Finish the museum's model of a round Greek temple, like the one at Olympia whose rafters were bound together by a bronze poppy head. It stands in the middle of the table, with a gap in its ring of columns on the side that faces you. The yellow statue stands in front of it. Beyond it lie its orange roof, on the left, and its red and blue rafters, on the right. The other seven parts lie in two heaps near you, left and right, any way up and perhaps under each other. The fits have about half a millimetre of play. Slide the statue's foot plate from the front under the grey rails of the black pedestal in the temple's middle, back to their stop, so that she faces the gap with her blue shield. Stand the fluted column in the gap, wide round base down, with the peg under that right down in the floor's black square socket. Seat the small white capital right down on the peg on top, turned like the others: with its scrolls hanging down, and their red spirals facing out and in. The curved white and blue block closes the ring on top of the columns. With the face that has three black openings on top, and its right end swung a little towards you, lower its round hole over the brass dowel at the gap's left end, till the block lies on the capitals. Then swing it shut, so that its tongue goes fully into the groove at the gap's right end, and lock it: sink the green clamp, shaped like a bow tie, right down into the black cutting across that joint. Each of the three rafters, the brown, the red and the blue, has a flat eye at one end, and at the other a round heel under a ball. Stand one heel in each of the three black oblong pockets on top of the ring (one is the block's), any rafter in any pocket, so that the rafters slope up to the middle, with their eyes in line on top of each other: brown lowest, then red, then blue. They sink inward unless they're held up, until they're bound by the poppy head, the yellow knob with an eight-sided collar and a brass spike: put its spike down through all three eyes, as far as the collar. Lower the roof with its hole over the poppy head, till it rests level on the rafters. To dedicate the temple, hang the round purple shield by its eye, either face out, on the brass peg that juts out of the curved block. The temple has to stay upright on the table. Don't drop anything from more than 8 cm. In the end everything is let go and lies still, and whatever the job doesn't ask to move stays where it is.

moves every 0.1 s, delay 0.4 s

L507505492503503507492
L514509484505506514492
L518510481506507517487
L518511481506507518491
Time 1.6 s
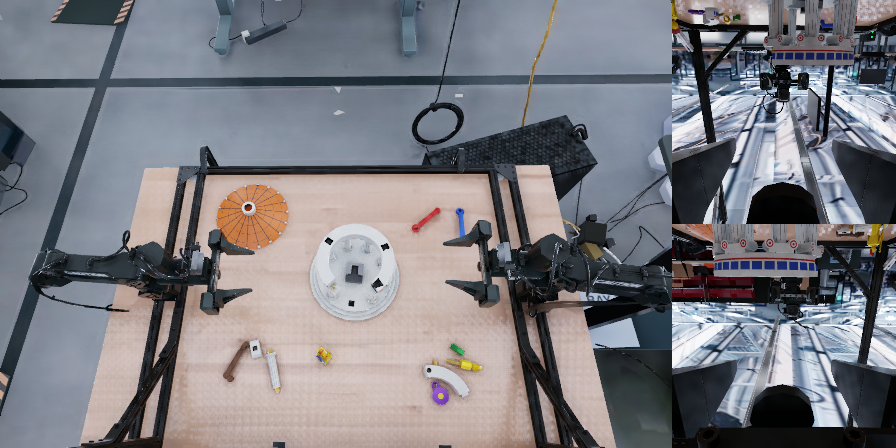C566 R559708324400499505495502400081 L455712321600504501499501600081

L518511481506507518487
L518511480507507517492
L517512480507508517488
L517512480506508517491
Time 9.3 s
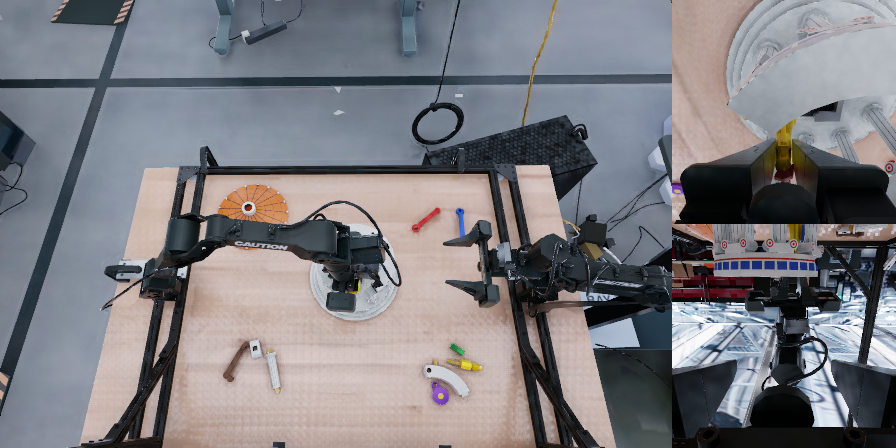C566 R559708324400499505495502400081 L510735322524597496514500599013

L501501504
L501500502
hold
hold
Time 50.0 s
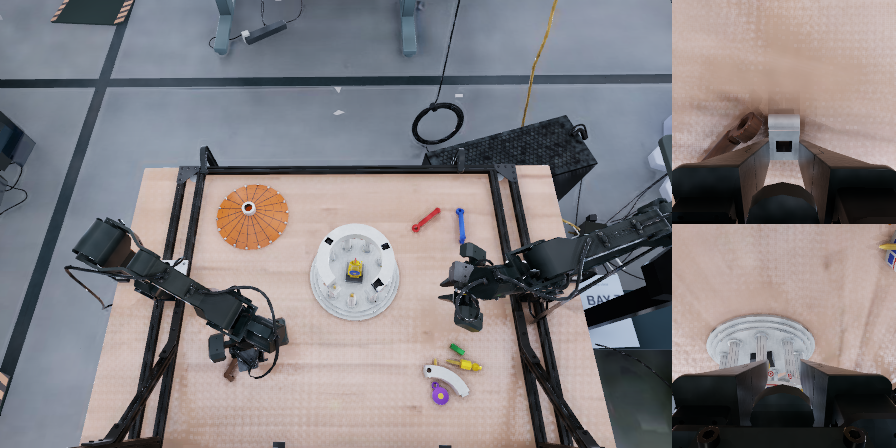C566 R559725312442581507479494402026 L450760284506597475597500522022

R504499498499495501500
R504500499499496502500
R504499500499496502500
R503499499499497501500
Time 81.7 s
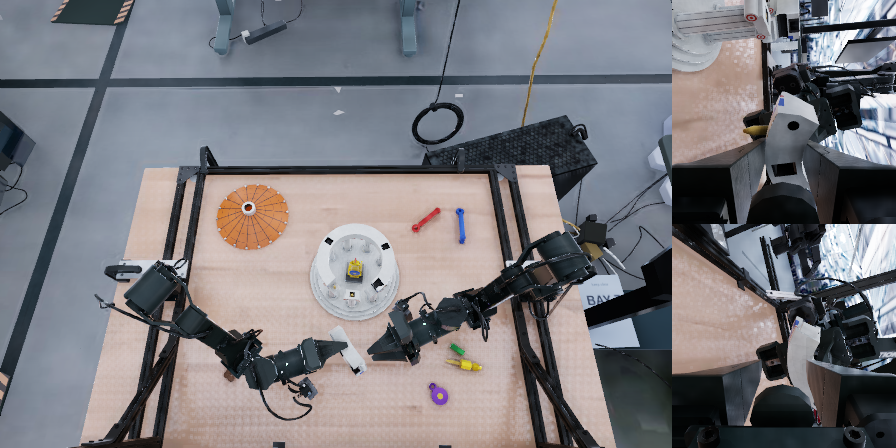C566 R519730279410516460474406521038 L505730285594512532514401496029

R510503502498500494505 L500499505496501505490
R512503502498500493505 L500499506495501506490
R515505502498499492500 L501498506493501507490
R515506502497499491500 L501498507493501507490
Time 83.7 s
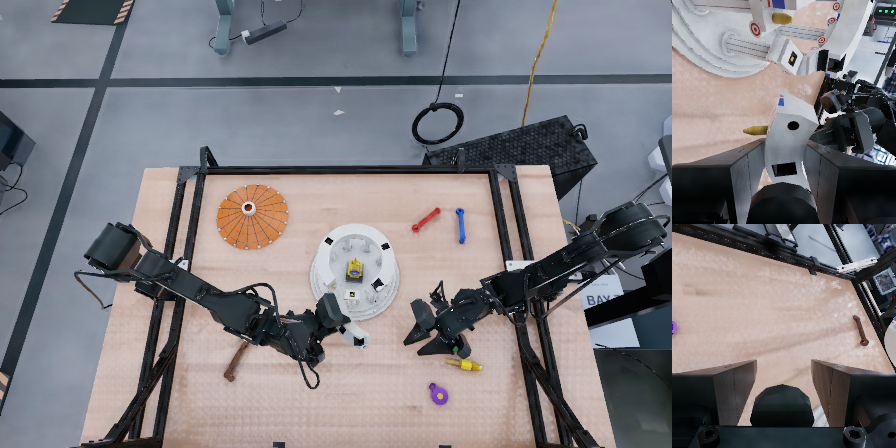C566 R542739283427552456433435535046 L505726295580557518550420532029

R509502502499501495500 L500499503496498504490
R511503503499502493500 L500499504495497505490
R513504503498502491500 L500498506493497506490
R514504502497502491500 L500498504493497506490
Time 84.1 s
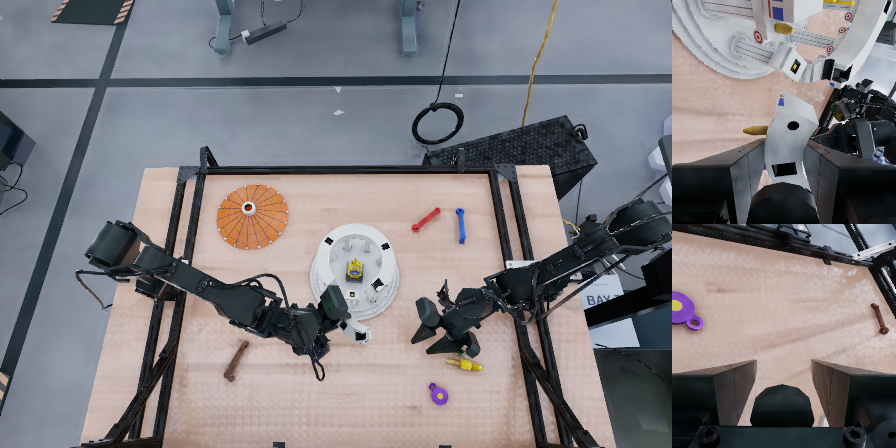C566 R547741284432559456427445540046 L505726297574566515556428541029

R514504502498502491500 L500499504493497507490
R514504502498503491500 L500499504494496507490
R514505502498503491500 L500498505494496507490
R514505503498502491500 L500498505494496506490
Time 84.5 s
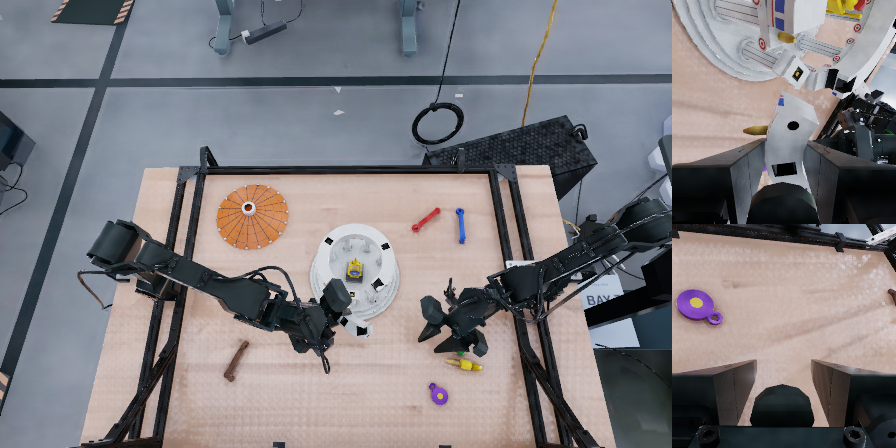C566 R552743285438565456422453542046 L505725299568572512559436549029

R514504502498502491500 L500499504493496506490
R514504502499503491500 L500499504493496506490
R515505503499503491500 L500499504494496507490
R514505503498503491500 L500498504494496506490
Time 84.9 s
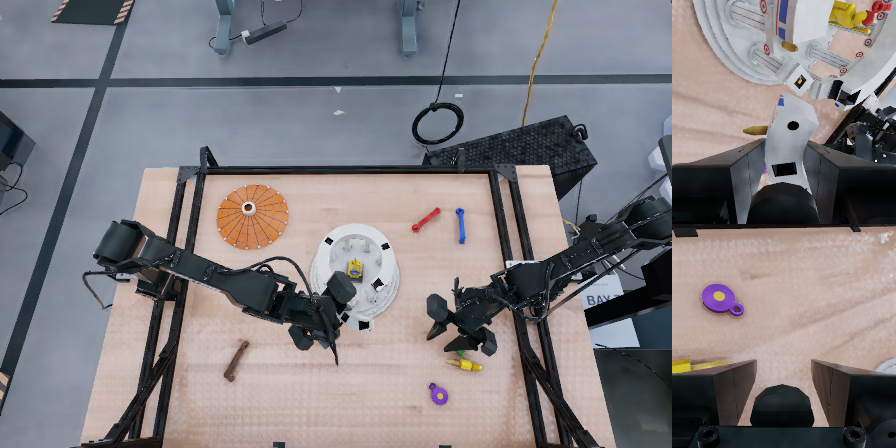C566 R558745286445571457418465546046 L505724301561579510561446558029

R513505503498503491500 L500499504494495506490
R514505502499503491500 L500499504493495506490
R514504502499504491500 L500498504493495507490
R513503502499503492500 L500498504494496507490
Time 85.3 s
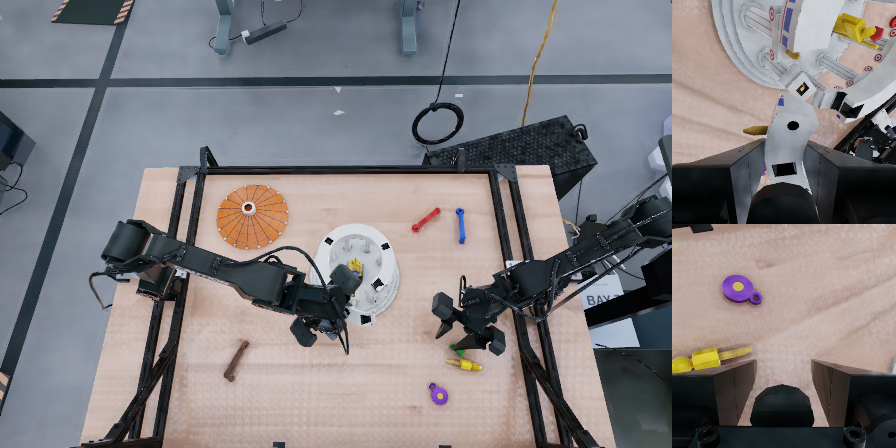C566 R564747287452577457417476550046 L505724303553585506562457566029

R512504503499503492500 L500499504495495506490
R511503502499503493500 L500499502495496505490
R510503502499503493500 L500499503495496504490
R509502502500503494500 L500499503496496504490
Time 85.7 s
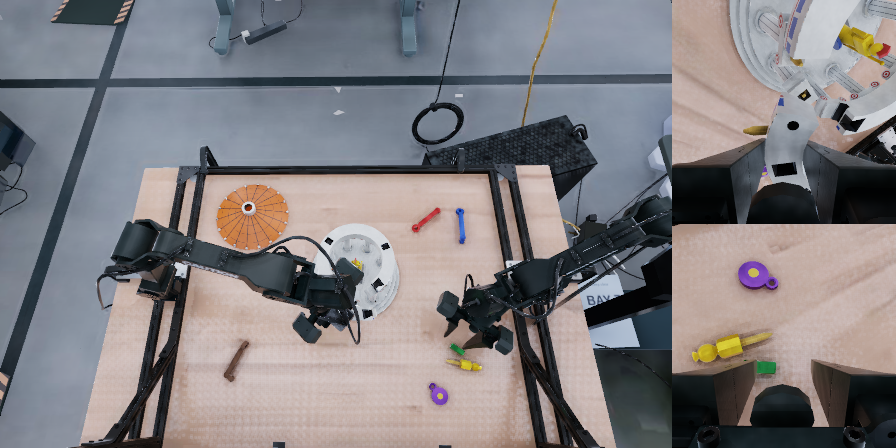C566 R570749288460582458417487554046 L505723304545589502560469574029

R509502501500502495500 L499500503497497504490
R507502501500502496500 L500499502497497503490
R503501500 L500500503495496505490
L500499505493494507490
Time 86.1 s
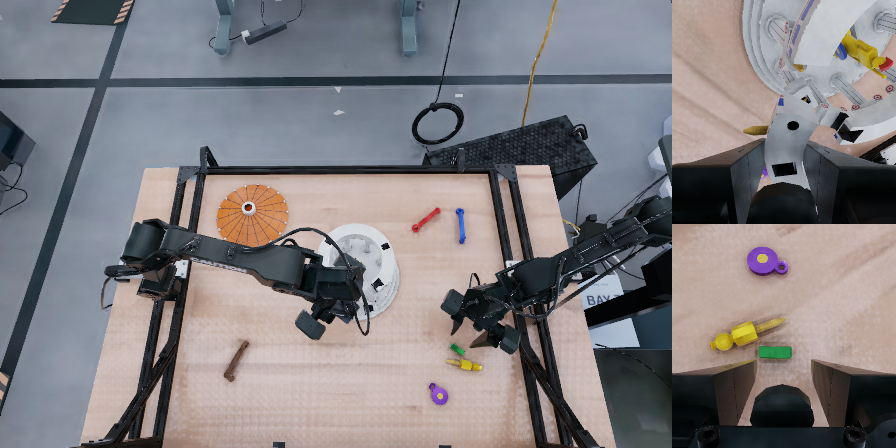C566 R574750289467585459418496557046 L505723306539592499557477579029

L500499506493493508490
L500499504496495505490
L500502502498498503490
L500503503498499502490
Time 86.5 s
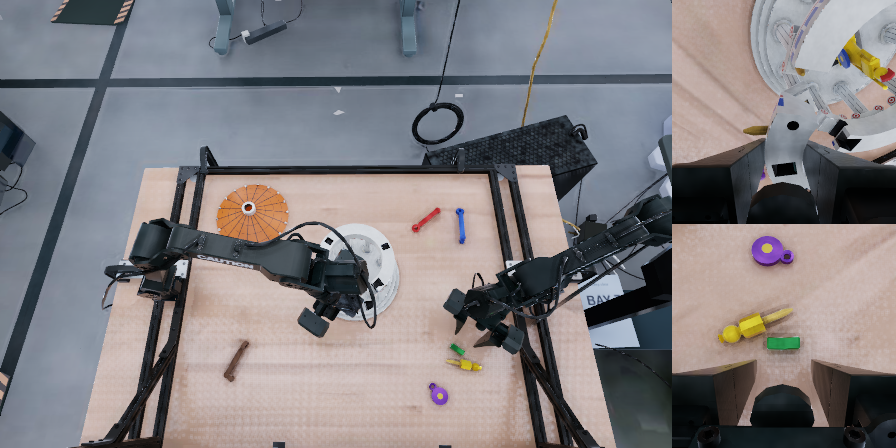C566 R576751290469586459419499559046 L505722307533594495553486584029

L500503504498498502490
L501502504498498502490
L501503503498498502490
L500503503498498502490
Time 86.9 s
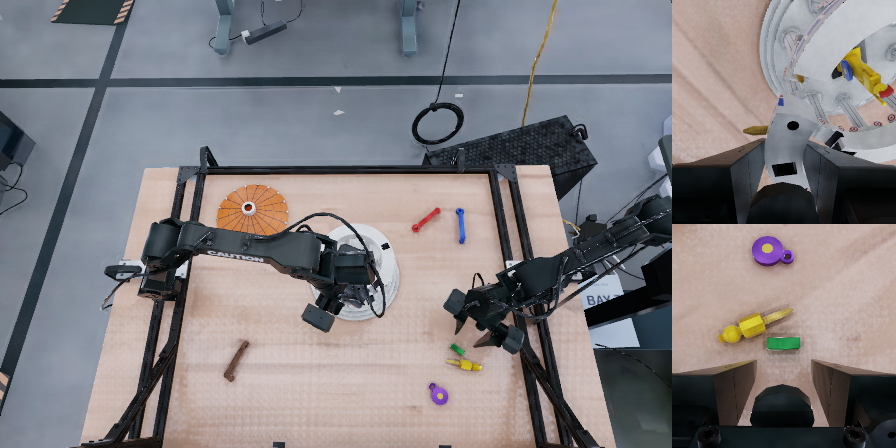C566 R576751289469586459419499559046 L505723308528596492549493587029

L500503504498498502490
L500503504
L500503504498499502490
L500502503498499502490
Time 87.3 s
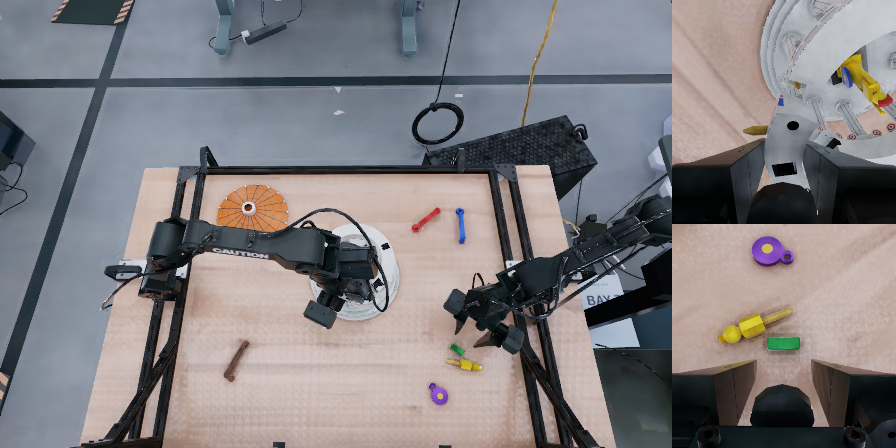C566 R576751289469586459419499559046 L506724310525596491546496589029

L500502502
hold
hold
hold
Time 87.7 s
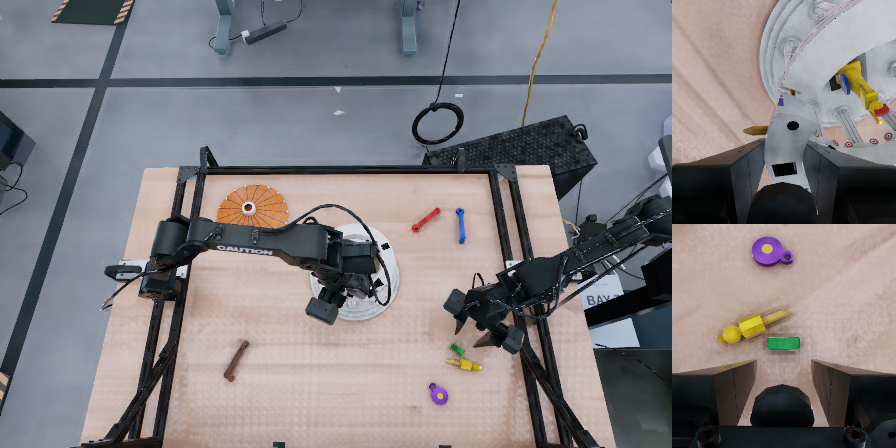C566 R576751289469586459419499559046 L506725312523597489545500590029

L500505500501500500490
L501510500502501500490
L501511501
L500509501
L500508500
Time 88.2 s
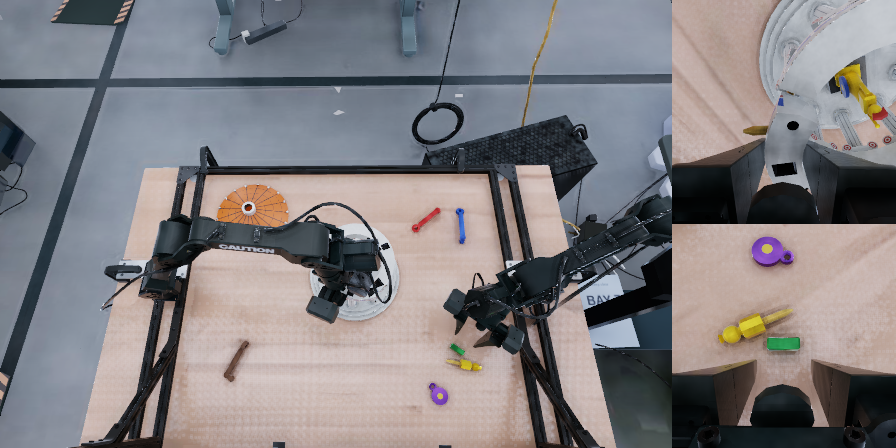C566 R576751289469586459419499559046 L506725312523597489544500590029

L500506500
L500504500
L501504501500495500490
L502502503499489499490
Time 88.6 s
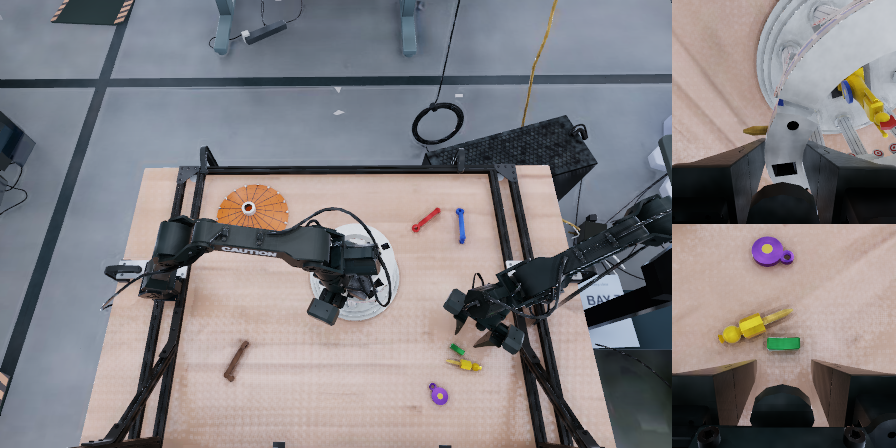C566 R576751289469586459419499559046 L506729312523597490545499589029

L502501504499484500490
L502501505500483500490
L502500503500489500490
L500501501500497500490
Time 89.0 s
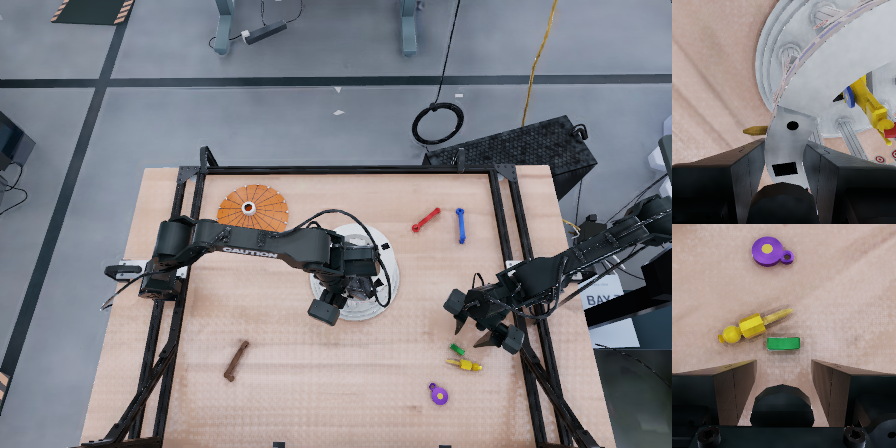C566 R576751289469586459419499559046 L506731313524597492539498592028

hold
hold
hold
hold
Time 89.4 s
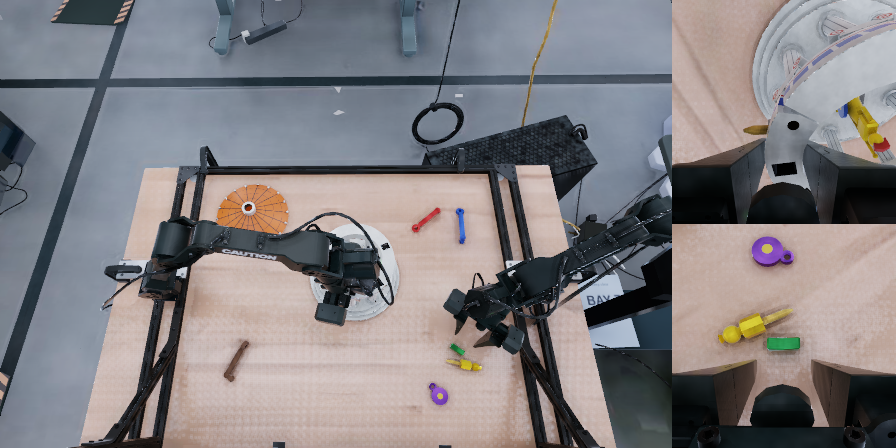C566 R576751289469586459419499559046 L507731313525597495526498597029

R499505497 L500501500500499501514
R496510495 L500500500500499500510
R495512494 L500499500500500500508
R495510495499501500500
R496511495
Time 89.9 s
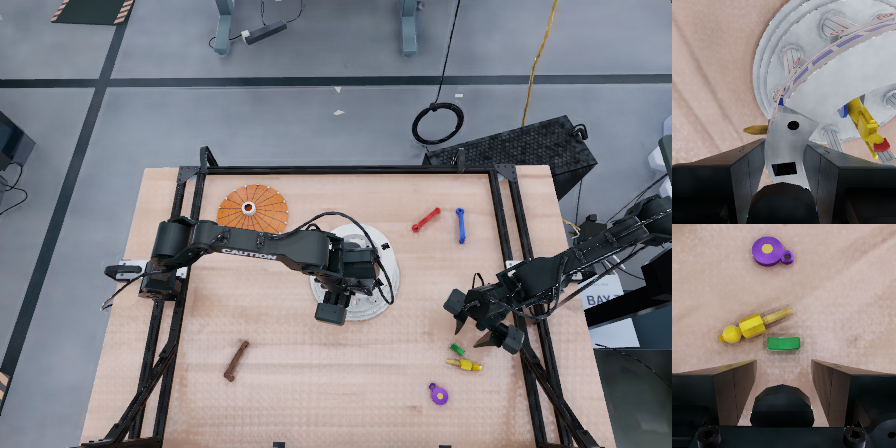C566 R576751289469586459419499559046 L507731313525597495526498597029

R496512494
R495512493
R496507496
R499503499 L498495500
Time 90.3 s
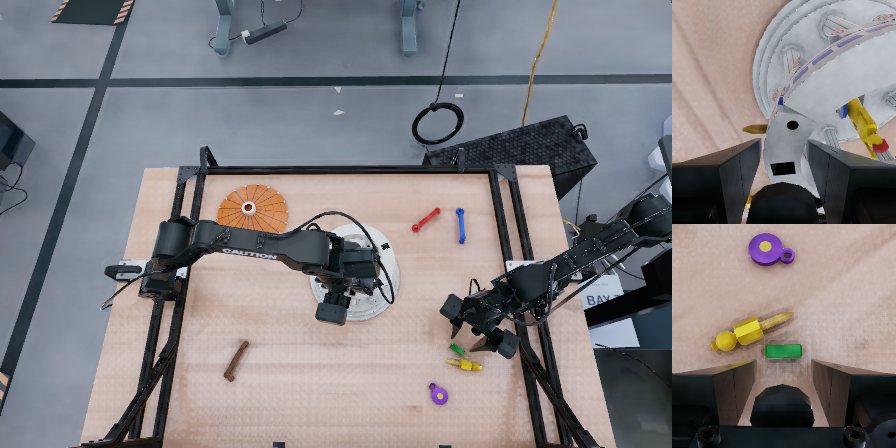C566 R574756287469586459420499560046 L507731314525597495525498597038

L497489500
L496485501
L496485501
L497489500
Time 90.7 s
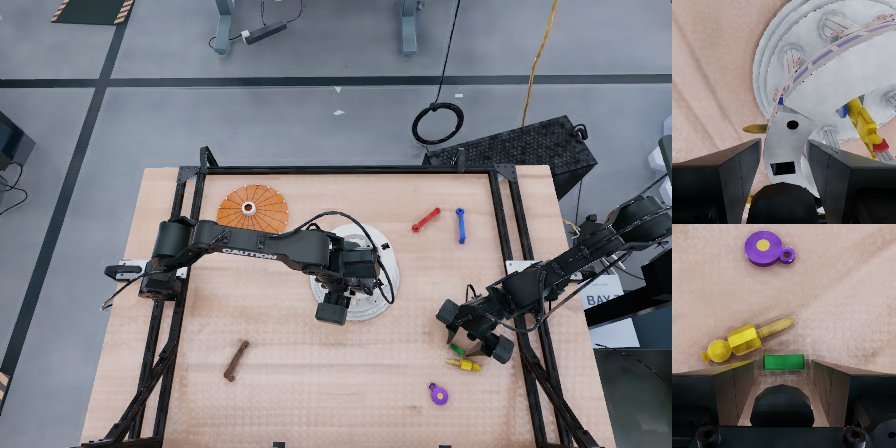C566 R573759285469586459420499559046 L507731314525597495525498597038

R499499499500500500460 L493494500500500498500
R500500500500500500460 L488497500500499497500
R500500500500500500466 L485498499499499497500
R500500500500500500468 L485497500499499498500
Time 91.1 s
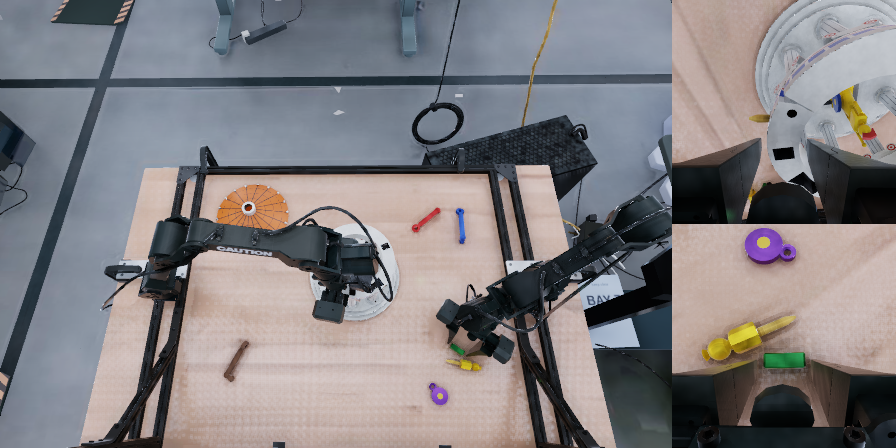C566 R573759285469586459420499559046 L505725314525597495525498597038

R500500500500500500468 L485498500499499498500
R500500500500500500468 L485498500499499497500
L486497500499499497500
L486500499499499498500
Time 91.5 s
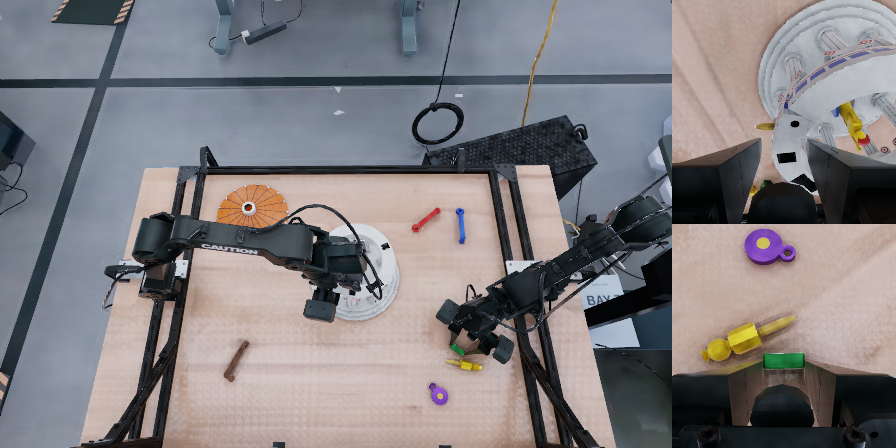C566 R573759285469586459420499560034 L500724314528596495524498597038

L486501499499498498500
L485502500498498498500
L485501500498499497500
L485501500499499497500
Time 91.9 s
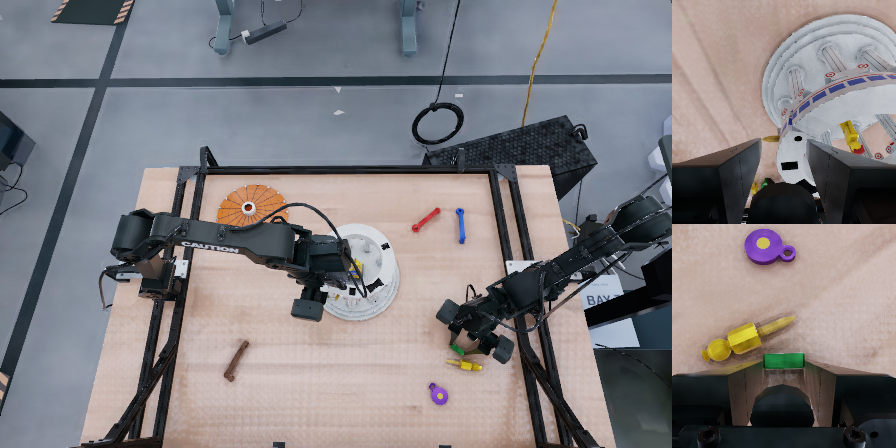C566 R573759285469586459420499560034 L494723314532595495522498598038

L485501500499499497500
L486501500499499497500
L486502500499498498500
L486501500499498497500
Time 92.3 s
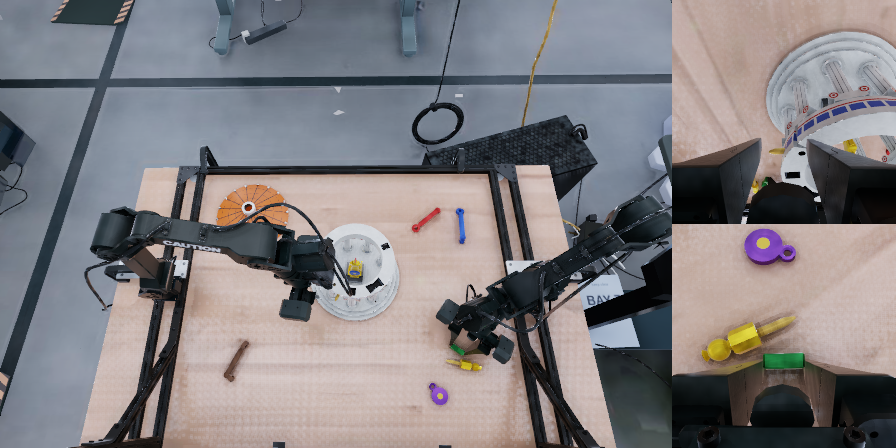C566 R573759285469586459420499560034 L489723314535593494520499598038

L485501499499499497500
L485501500498499497500
L485502500498498498500
L485502500499498498500
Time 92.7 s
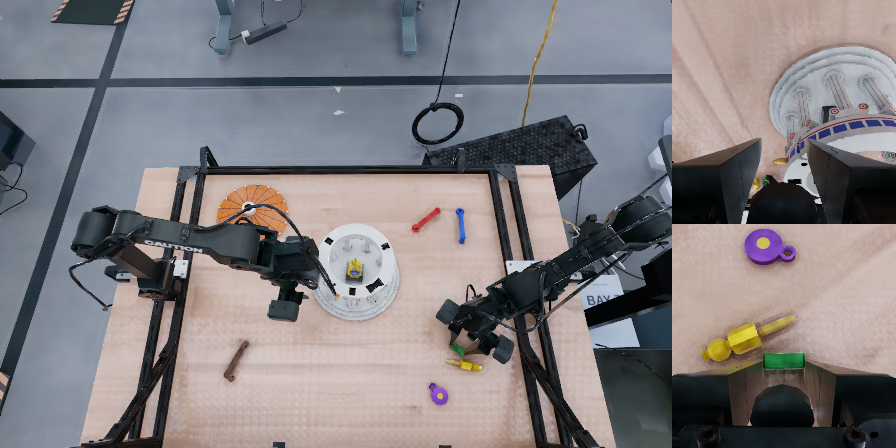C566 R573759285469586459420499560034 L483724314539592493518500598038

L485502500499499498500
L486501500499499497500
L486501499499499497500
L486501500499499497500
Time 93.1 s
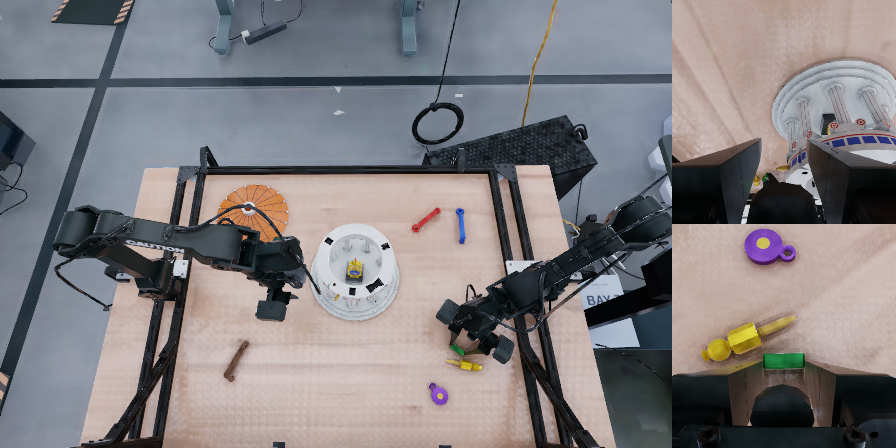C566 R573759285469586459420499560034 L477724314543590492516501599038

L485501500498499498500
L485502500498499498500
L485501499498499497500
L485501499499499497500
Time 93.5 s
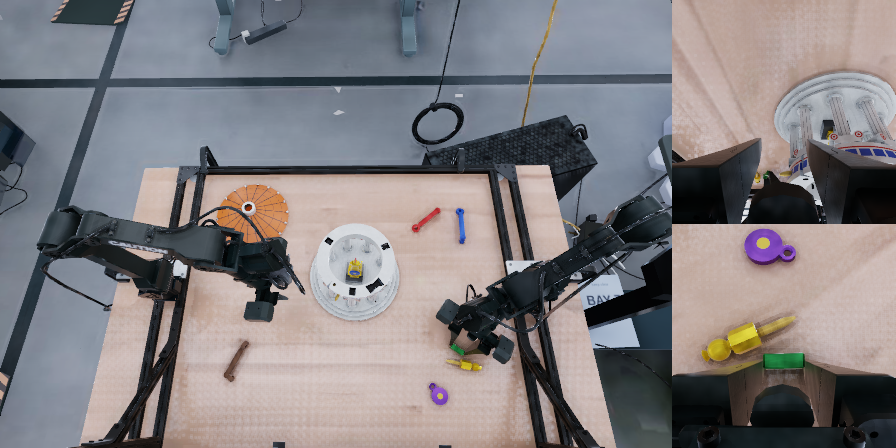C566 R573759285469586459420499560034 L471724313546588492515501599038

L485501499499499497500
L485502500499499498500
L486502500498499498500
L492501500
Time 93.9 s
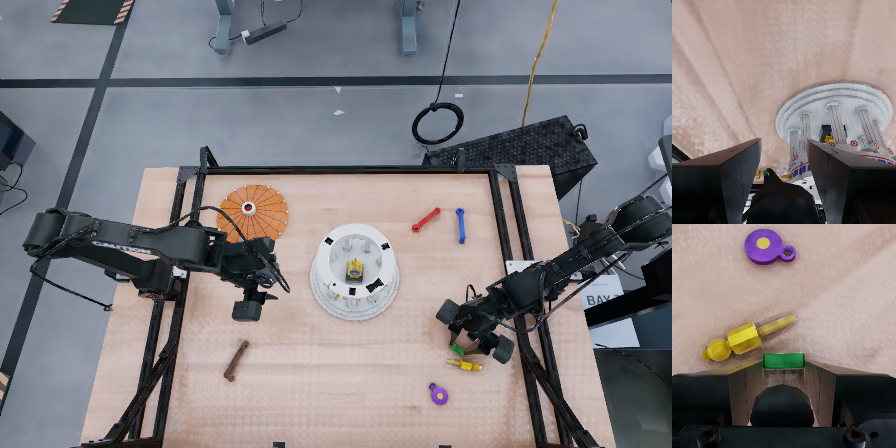C566 R573759285469586459420499560034 L465724314550586491513503599038

L493501500499499499500
L491500499499499498500
L489501500
L490502500499500498500
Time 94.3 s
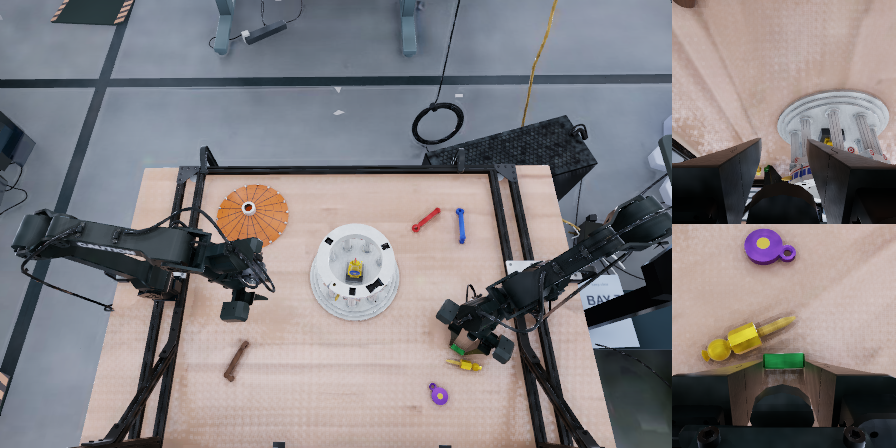C566 R573759285469586459420499560034 L460725314552585490512504599038

L492501500
L492501500499499499500
L493501499
L493502500499499499500
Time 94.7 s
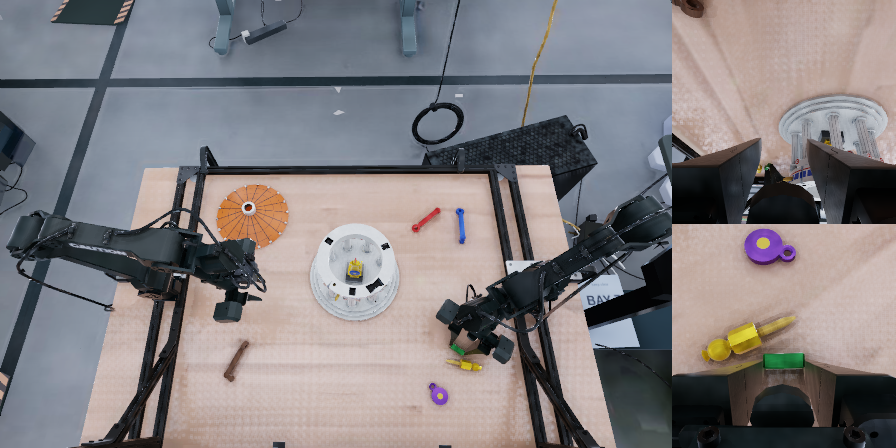C566 R573759285469586459420499560034 L457725313554583490511505599038

L495500500
L495500500
L495500500499500499500
L494501500
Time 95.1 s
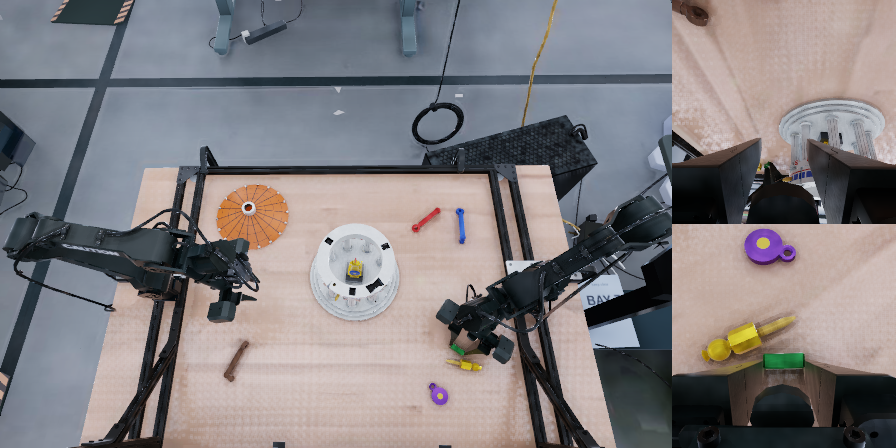C566 R573759285469586459420499560034 L454725313556582489510506599038

L495501500
L495501499499499499500
L495501499
L494501500
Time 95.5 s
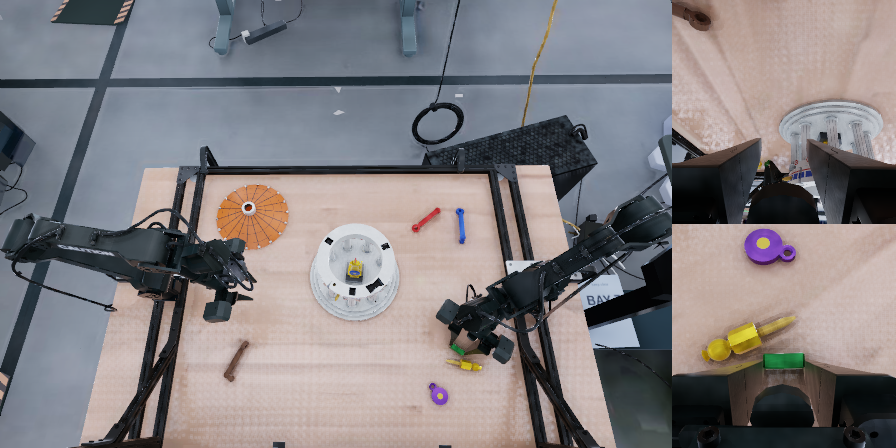C566 R573759285469586459420499560034 L452725314557581489510507599038

L495499500500500498500
L495501500
L496501500
L498501500
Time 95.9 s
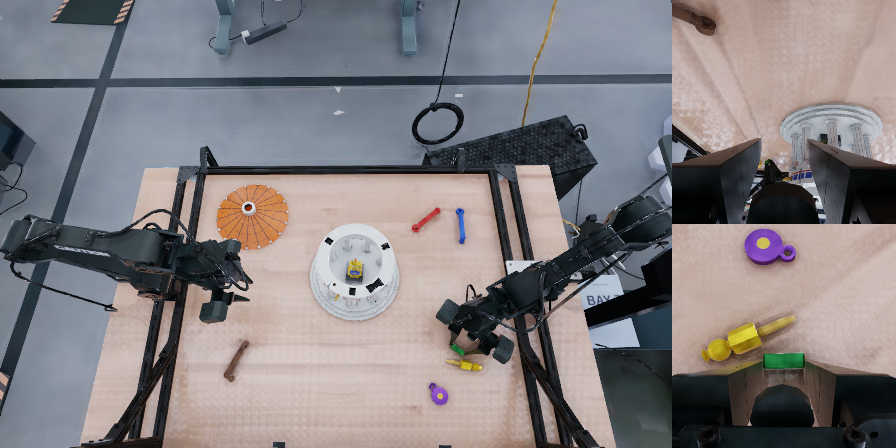C566 R573759285469586459420499560034 L450725313558581488509508599038

hold
hold
hold
hold
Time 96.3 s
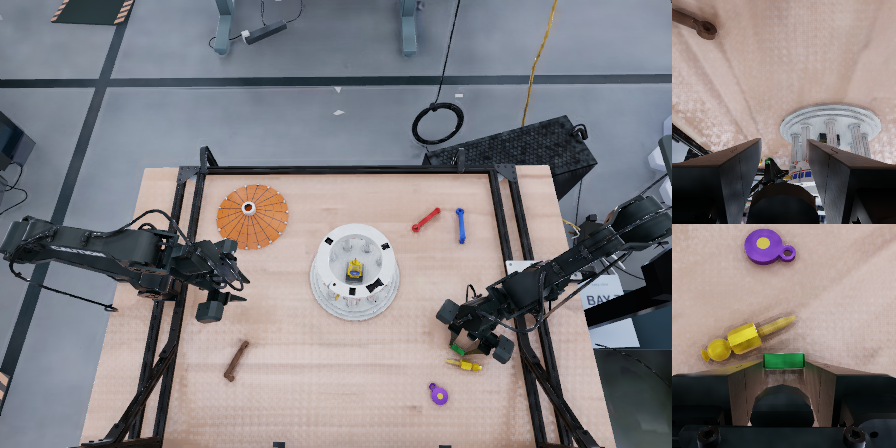C566 R573759285469586459420499560034 L449725313559580489509507599038

R500494500
R500488500
R499485500
R499484500
R499485500501499501490
R499489500
R496490502503499502490
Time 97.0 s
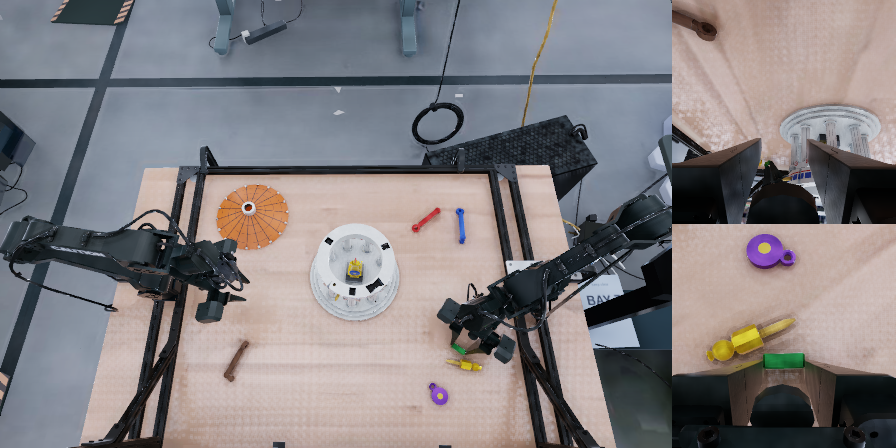C566 R573756285469586459420499560034 L449726313559580489509507599038

R494488503505498502490
R492486504506497503490
R493487504506497504490
R493487504506497504490
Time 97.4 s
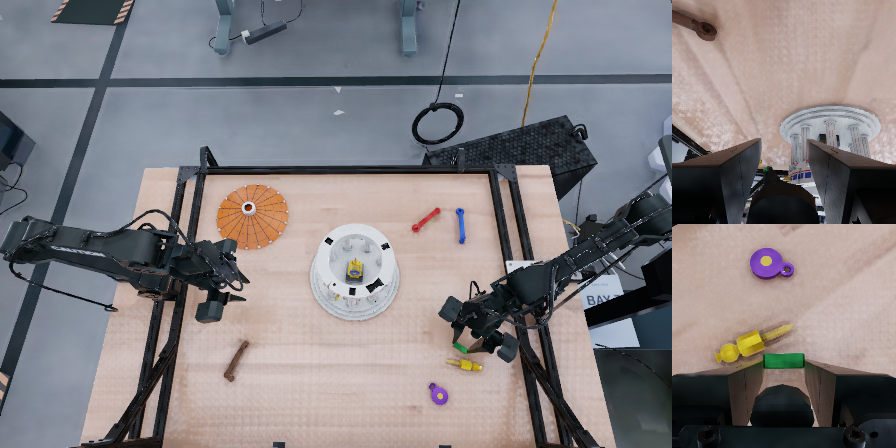C566 R572751286469586460419498559034 L449726313559580489509507599038

R495491503504499502490
R493493504506498503490
R490493505508496504490
R488493507510496505490
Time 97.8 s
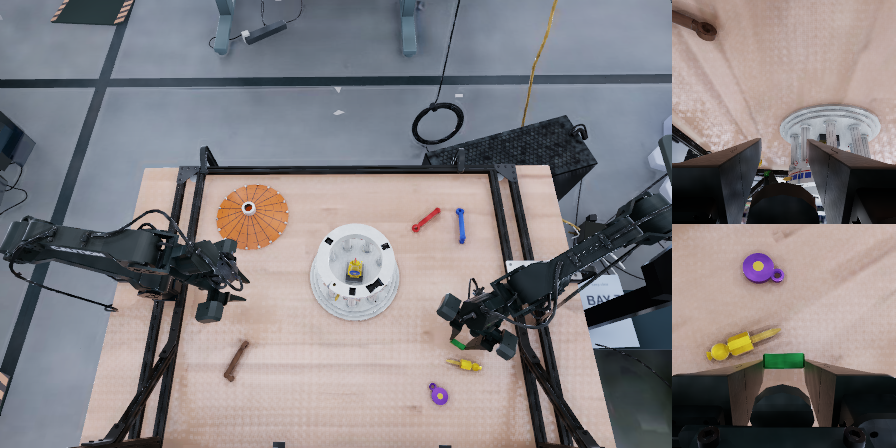C566 R569746288466588467417489555034 L449726313559580489509507599038

R491495506508497504490
R491495506509496503490
R489494506510495503490
R487492506511495504490
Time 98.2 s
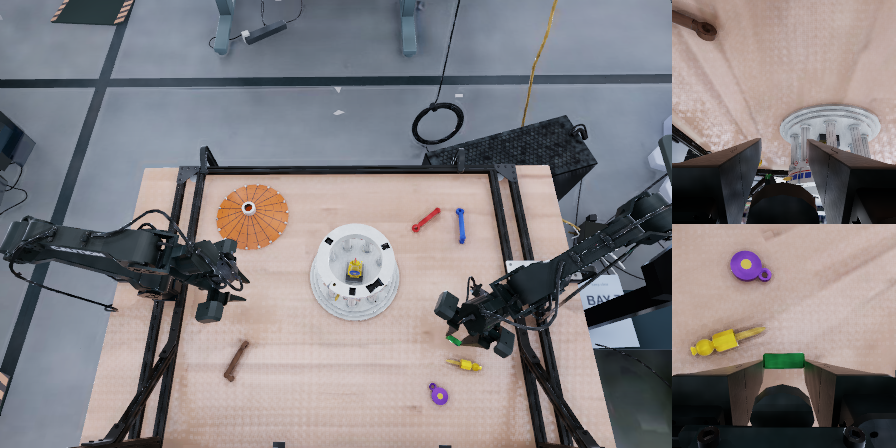C566 R566743289464589474416480550034 L449726313559580489509507599038

R491495505508497503490
R492495506508497502490
R490494506509496503490
R488493507511495503490
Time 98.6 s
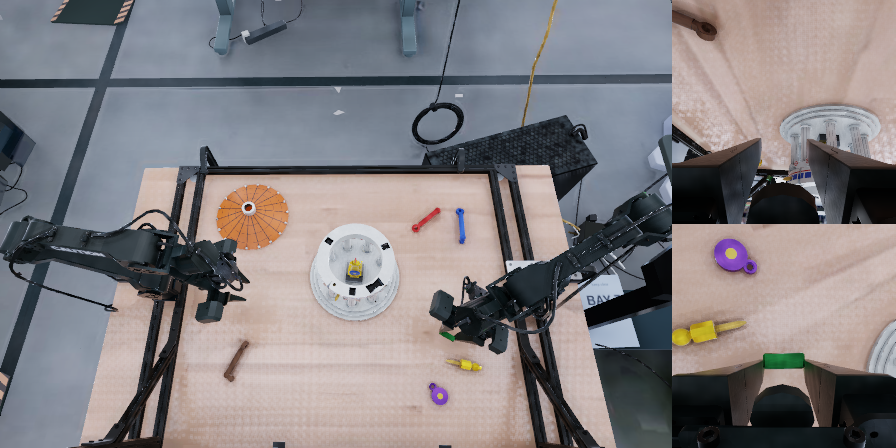C566 R562741292461591484414470542034 L449726313559580489509507599038

R491496505508496502490
R491495505508496502490
R490494506510496502490
R488493508512495502490
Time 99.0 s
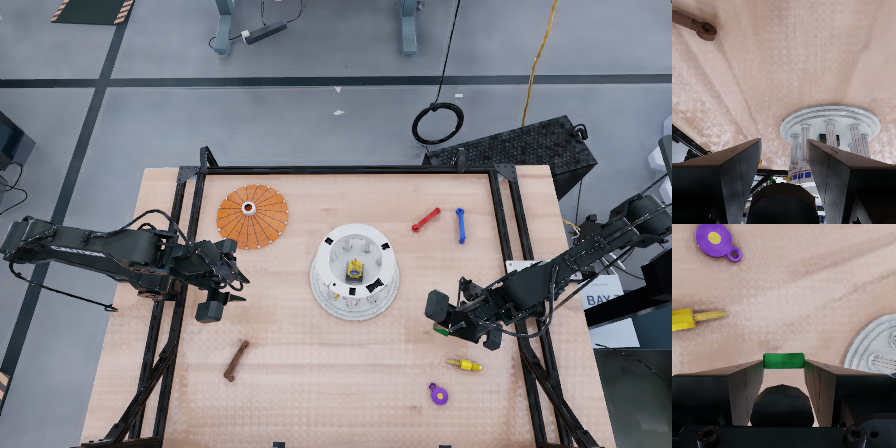C566 R558739294458591493413463533034 L449726313559580489509507599038

R492496505508496501490
R492496505508496501490
R490494506510496501490
R488492507512495501490
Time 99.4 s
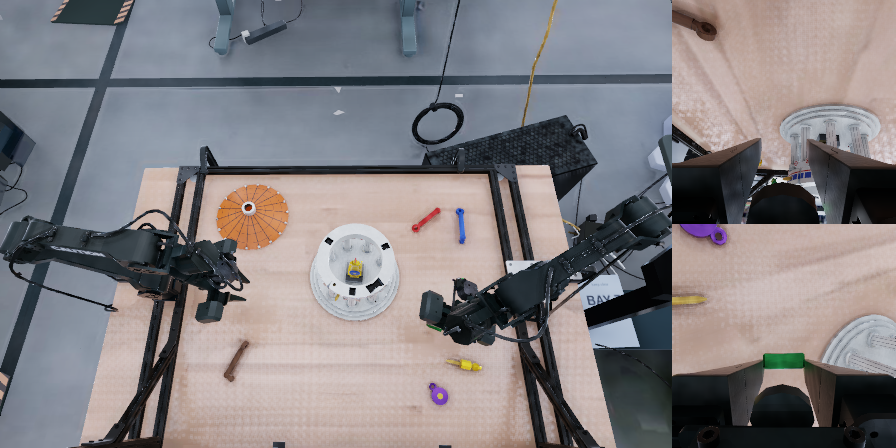C566 R554737297457590503413457523034 L449726313559580489509507599038

R491495505508497501490
R492496505508497501490
R490494506510496501490
R487492507512495500490
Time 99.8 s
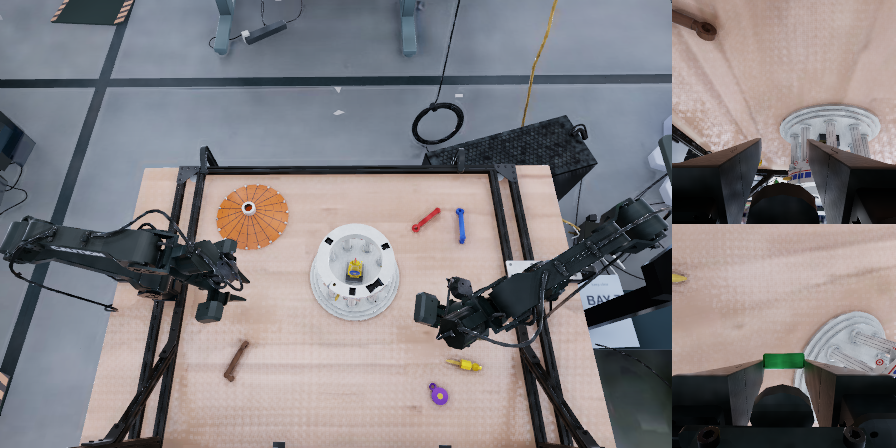C566 R551735299455589512412454512034 L449726313559580489509507599038

R492496505509496500490
R493496505508497500490
R490494506510496500490
R487492507512495500490
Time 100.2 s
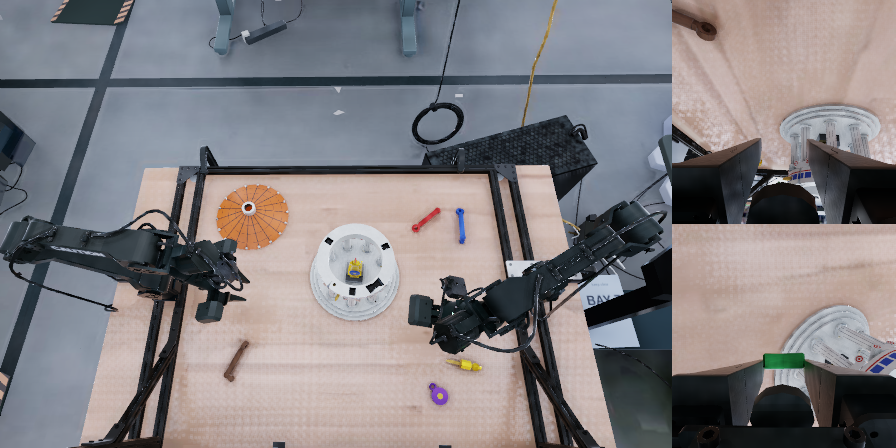C566 R547733301454586521412453501034 L449726313559580489509507599038

R492496505508497500490
R492496505508497499490
R491495506510496498490
R488492507512495499490
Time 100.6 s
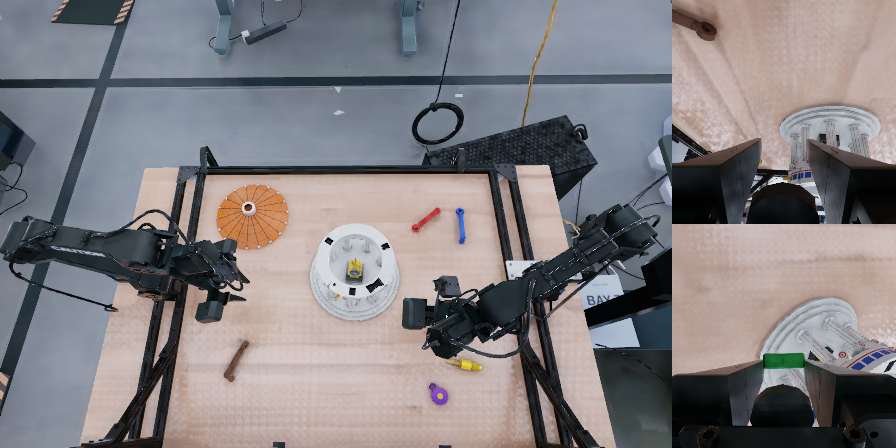C566 R543731304453583530412454489034 L449726313559580489509507599038

R492495504508497500490
R492495504508497499490
R490494506511496498490
R488493507513496498490
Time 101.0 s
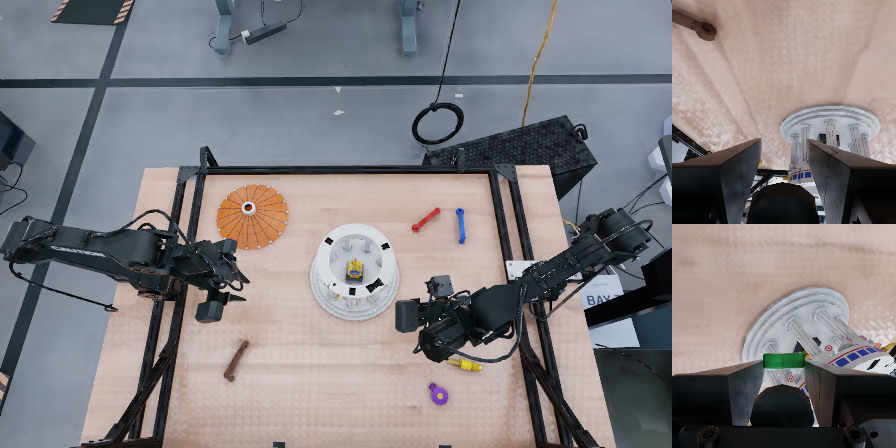C566 R539729306453580538412458479034 L449726313559580489509507599038

R492495505508498499490
R493495505508498499490
R491494506510496498490
R488492507512495497490
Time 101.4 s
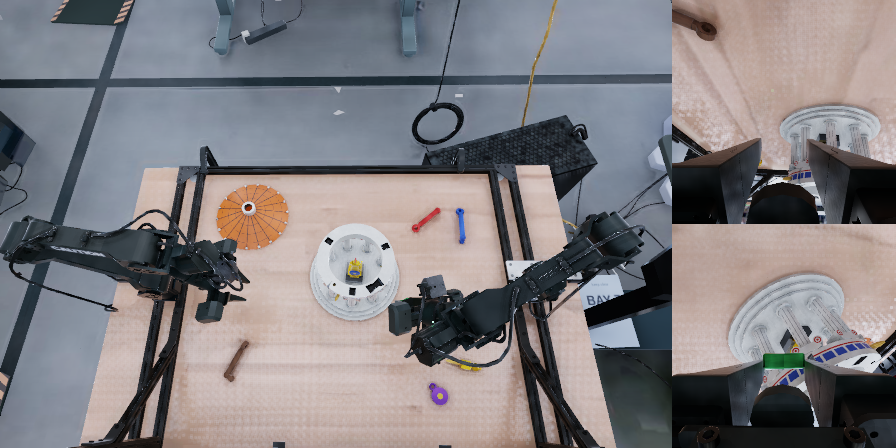C566 R536727308452575546412464468034 L449726313559580489509507599038

R492495504508497498490
R493496504507498499490
R492495505509498498490
R490494505510498497490
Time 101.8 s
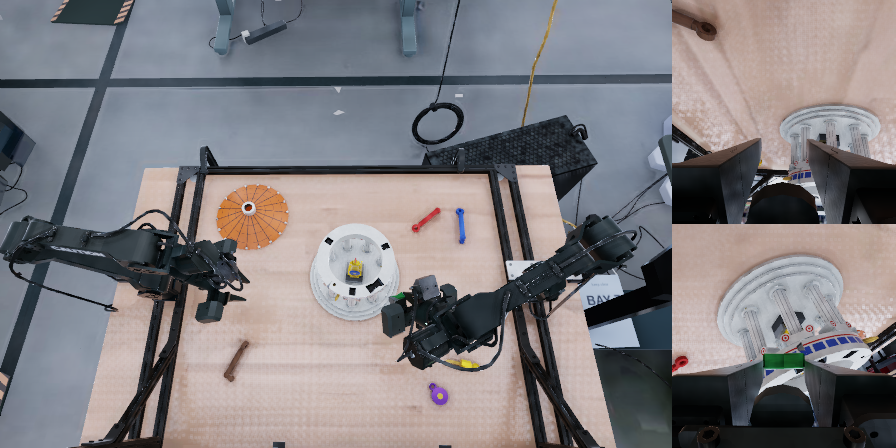C566 R532724311452570553413471460034 L449726313559580489509507599038

R491495504509497498490
R495497503505498499490
R496497503505499499490
R495497504505499498490
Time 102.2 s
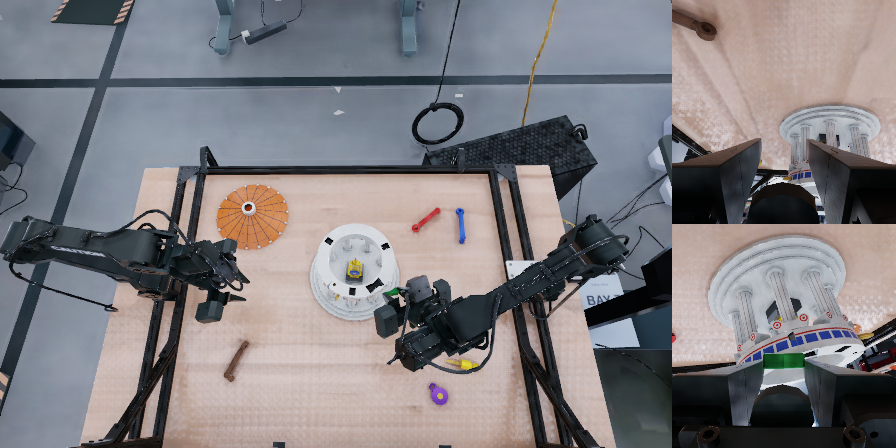C566 R529723312453565560413479455034 L449726313559580489509507599038

R494496503506498498490
R495497503506498498490
R495496503505499499490
R495496503505499499490
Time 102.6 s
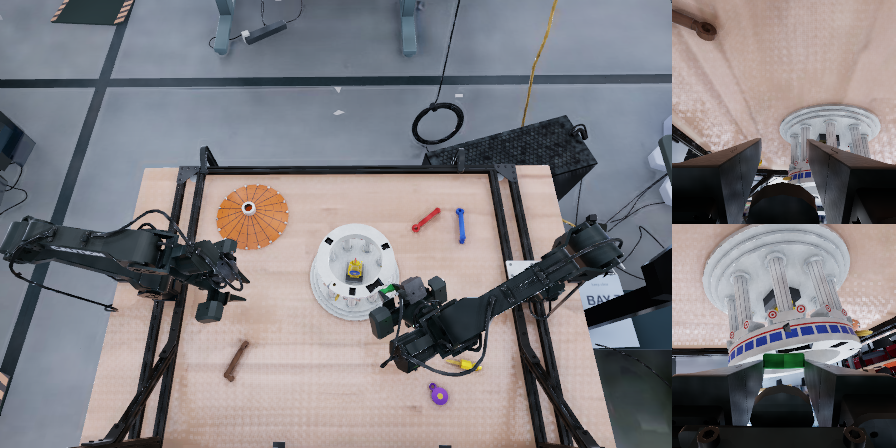C566 R527722314453561564414484451034 L449726313559580489509507599038

R495497502505499499490
R497498501503499499490
R497500501502499499490
R496501501503499499490
